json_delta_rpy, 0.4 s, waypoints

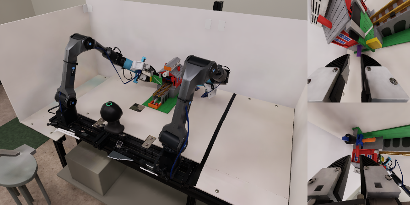R 472 -184 259, 51 68 -52, -85 50 -19, 24. L 472 69 222, 50 -70 -50, -73 -3 -68, 28. Camera -543 -509 840, 71 40 -57, 49 -87 0

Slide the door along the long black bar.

{"right": {"position": {"x": -4.3, "y": -2.7, "z": -0.7}, "rotation": {"roll": 0.1, "pitch": 1.3, "yaw": 0.2}}, "left": {"position": {"x": 4.2, "y": 15.2, "z": 1.7}, "rotation": {"roll": -3.9, "pitch": 9.1, "yaw": 16.5}, "grip": 0.31}}
